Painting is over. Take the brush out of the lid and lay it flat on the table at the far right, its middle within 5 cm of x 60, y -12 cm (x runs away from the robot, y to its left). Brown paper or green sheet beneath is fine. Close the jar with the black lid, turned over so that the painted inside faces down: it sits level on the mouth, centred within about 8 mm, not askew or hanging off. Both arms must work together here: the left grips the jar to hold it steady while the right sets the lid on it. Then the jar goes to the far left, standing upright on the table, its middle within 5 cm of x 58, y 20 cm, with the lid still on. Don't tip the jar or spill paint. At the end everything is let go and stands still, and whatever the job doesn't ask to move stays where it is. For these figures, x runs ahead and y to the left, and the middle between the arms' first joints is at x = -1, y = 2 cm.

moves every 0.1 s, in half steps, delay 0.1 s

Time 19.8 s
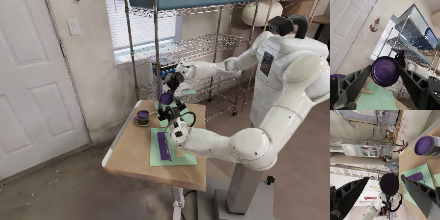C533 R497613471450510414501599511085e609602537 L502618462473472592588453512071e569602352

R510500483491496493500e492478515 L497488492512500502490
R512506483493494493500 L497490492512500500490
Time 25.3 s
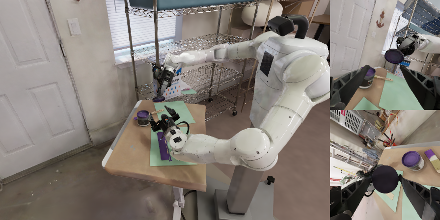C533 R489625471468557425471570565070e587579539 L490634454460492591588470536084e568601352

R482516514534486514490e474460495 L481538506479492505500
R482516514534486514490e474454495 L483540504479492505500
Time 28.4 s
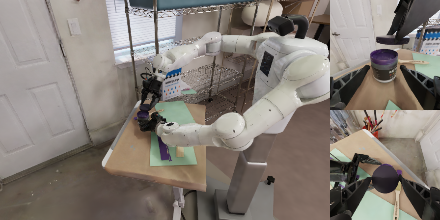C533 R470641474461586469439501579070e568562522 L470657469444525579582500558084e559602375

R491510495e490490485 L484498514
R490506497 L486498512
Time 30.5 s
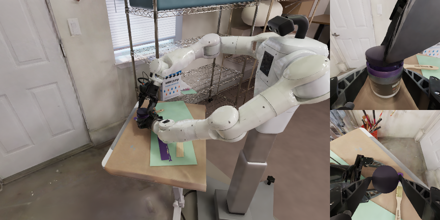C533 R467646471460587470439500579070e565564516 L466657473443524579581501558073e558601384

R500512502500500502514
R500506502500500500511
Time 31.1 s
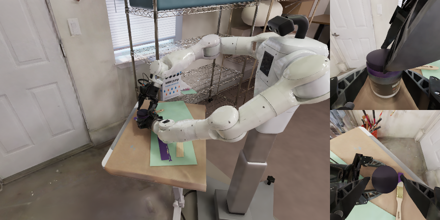C533 R467648472460586470439500579081e565565516 L466657473443524579581501558073e558601384

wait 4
R502474502
R502448502
R508432515 L501484492
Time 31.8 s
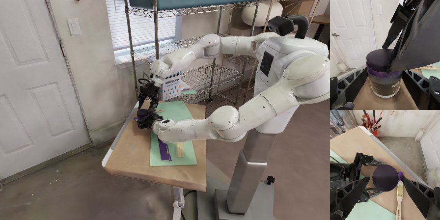C533 R467643472460587470439500580081e565563518 L466657473443524579581501558073e558601384

R521436527 L500470484
R531446542 L498470466502496500490
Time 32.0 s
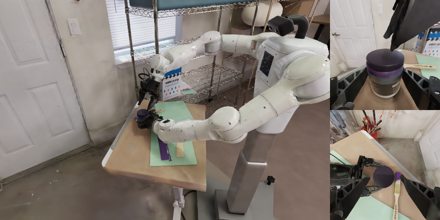C533 R469637476460587470440500580081e568559522 L466656471443525578581501559073e558601380

R535450541 L500476456502492500490
R528464534 L501486460500492500490
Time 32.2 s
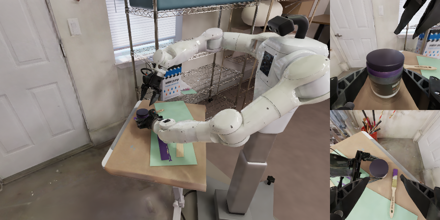C533 R473632480460587470440500580081e571557527 L466654466441525576579501561073e558600374

R526468532 L502490456502492500490
R532466536 L501492444502490500490
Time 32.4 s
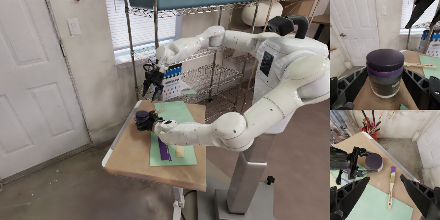C533 R475629483460586469439500579081e574554531 L466653462439525575578501563073e559600369

R527466540 L498496435502488500490
R516480518e515472512 L500494439502488500490
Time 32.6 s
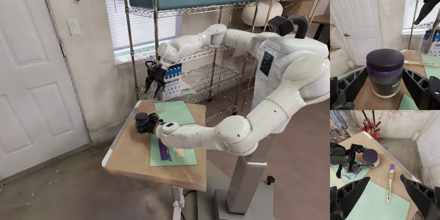C533 R478626488460586470440500580081e577552534 L466653454435525572574501567073e561600364

R506494503e502478500 L502492440502488500490
L497492441502488500490
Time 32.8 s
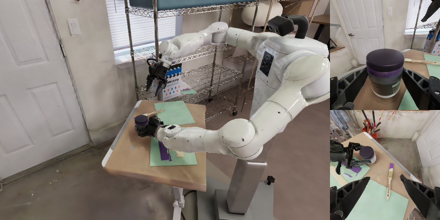C533 R479625488460586470439500580081e578551535 L466653448432525569571501570073e563599359

L498492439502488500490e527506461
L500492436502488500490e529506461
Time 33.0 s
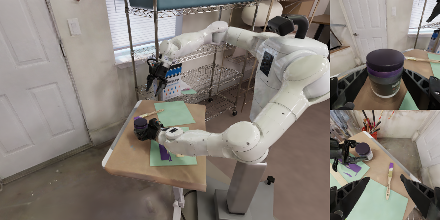C533 R479625488460586470439500580081e578550535 L466653442430525566569501573073e565600355

L496494437502488500490
Re497484496 L496492439502488502490
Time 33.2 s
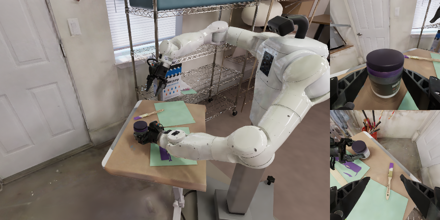C533 R479625488460586470439500579081e578550535 L466653434426526563565501576073e568600351

Re497482494 L498492437502488502490
L498496437502488500490
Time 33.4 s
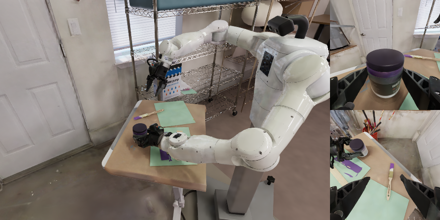C533 R479625488460586470439500579081e578549534 L466653428424525560562501578073e570599348

L497494441502488500490
L499494447502490500490
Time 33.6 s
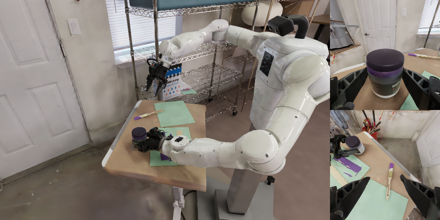C533 R479625488460586470439500579081e578548534 L466653422421525557559501581073e572598345

L498494451502490500490
L497494463502492500490
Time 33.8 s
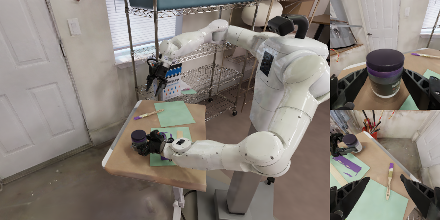C533 R479625488460587470439500579081e578548534 L466653416419525554556501583073e573598343

L497500475
Re497484494 L497506479
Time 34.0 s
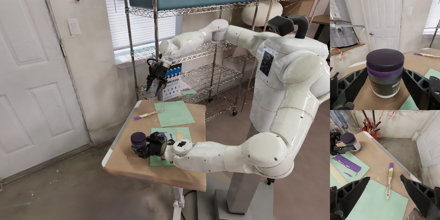C533 R479625488460586470439500579081e577547534 L466653414419525553555501584073e574597342

Re497482494 L497510479500496500490
L496508481
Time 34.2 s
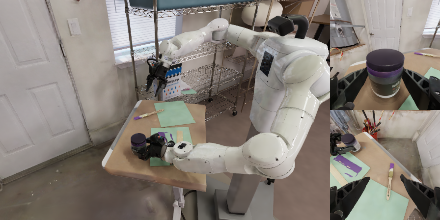C533 R479625488460586470439500579081e577546534 L466655412419525552554501584073e574598342

L496504487
L495506491
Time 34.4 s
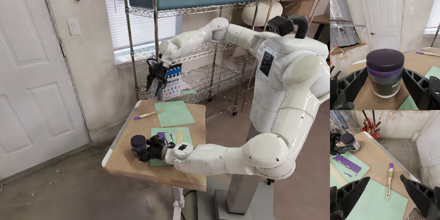C533 R479625488460586470439500579081e577546534 L466656411418525552554501584073e575598342

L495508493
L498510498e505514509
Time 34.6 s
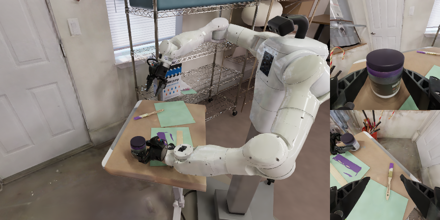C533 R479625488460587470439500579081e577546534 L466657410418525552553501585073e575598342

L498508498e505512507
L496506498
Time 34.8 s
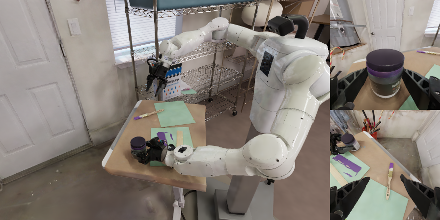C533 R479625488460586470439500579081e577546534 L466657411418524552554501584073e575599342

L499504496
L501504496
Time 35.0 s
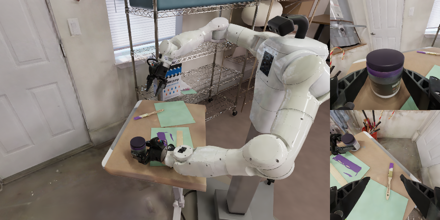C533 R479625488460586470439500579081e577546533 L466657411418524552553500584073e575600343

L501504496
L500504498
L500504498
L500504498
L500504498
L500504498
L500504498
L500504498
L500504498
hold
L500504498500500500514
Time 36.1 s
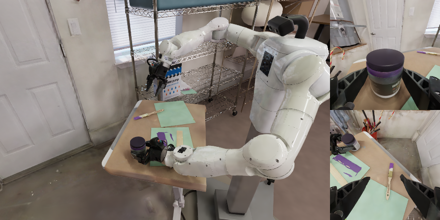C533 R479625488460586470439500579081e577546533 L465657410418524552553500585073e575600343

L500504498500500500512
L500502500500500500510
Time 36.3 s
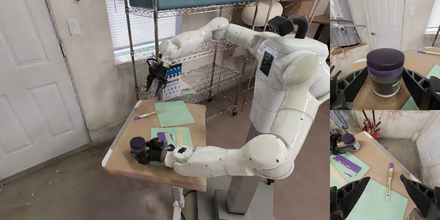C533 R479625488460586470439500579081e577546533 L466658409418525551553501585083e575600343

L499494506
L499494506
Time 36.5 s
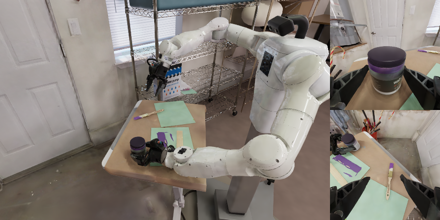C533 R479625488460586470439500579081e577546533 L466658409418525551553501585084e575600343

L499494504
L499496504
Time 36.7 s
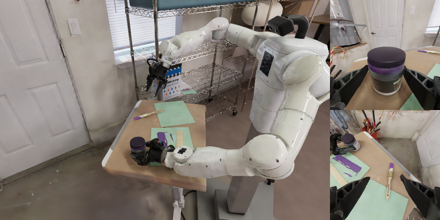C533 R479625488460586470439500579081e577546533 L466658410418525551553501585084e575600343

L524488489
L546482474
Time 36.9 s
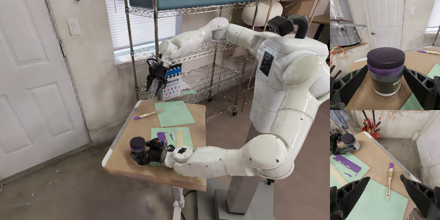C533 R479625488460586470439500579081e577546533 L467657410418524552553500585084e577599341

L557476463
L556466469
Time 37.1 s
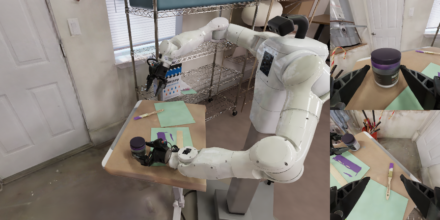C533 R479625488460586470439500579081e577546533 L473655405418525551553501585084e580596336

L554454471
L552446470
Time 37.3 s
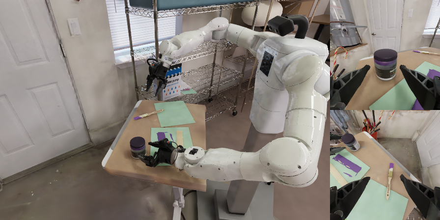C533 R479625488460586470439500579081e577546533 L478651402418525551553501585084e584592330

L532464484
L510488497
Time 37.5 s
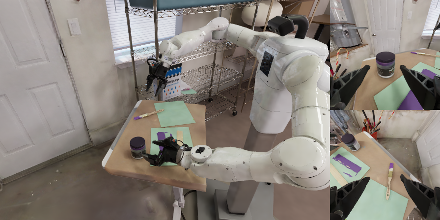C533 R479625488460586470439500579081e577546533 L482646400418525551553501585084e587588327

hold
hold
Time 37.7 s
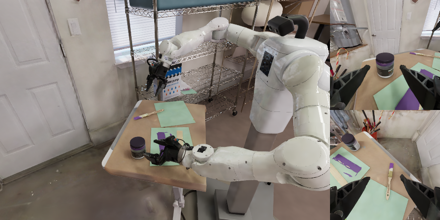C533 R479625488460586470439500579081e577546533 L482646400418524552553500584084e587588326

hold
hold
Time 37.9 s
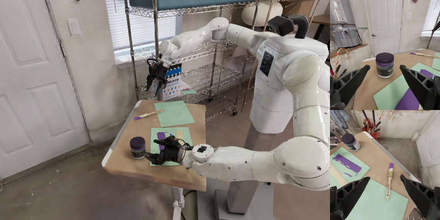C533 R479625488460586470439500579081e577546533 L482646400418524552553500584084e587588326

hold
hold
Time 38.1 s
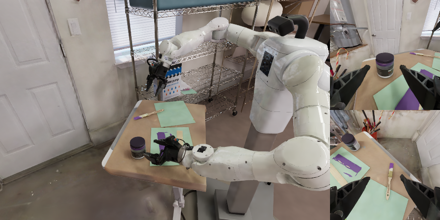C533 R479625488460586470439500579081e577546533 L482646400418524552553500585084e587588326

hold
hold
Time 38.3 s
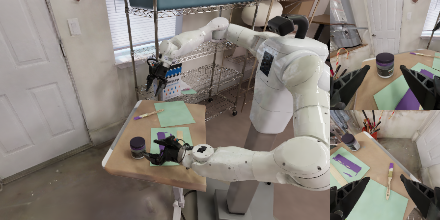C533 R479625488460586470439500579081e577546533 L482646400418524552553500585084e587588326

hold
hold
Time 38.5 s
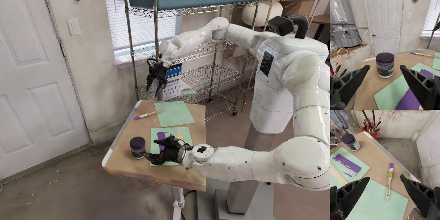C533 R479625488460586470439500579081e577546533 L482646400418524552553501585084e587588326

hold
hold
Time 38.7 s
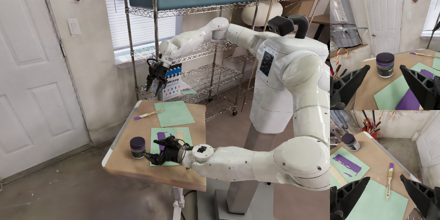C533 R479625488460586470439500579081e577546533 L482646400418524552553501585084e587588326

hold
hold
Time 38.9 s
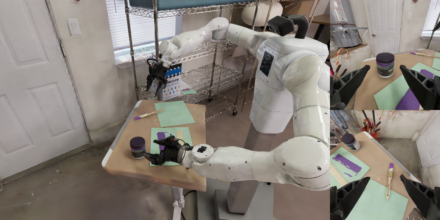C533 R479625488460586470439500579081e577546533 L482646400418524552553501585084e587588326

done
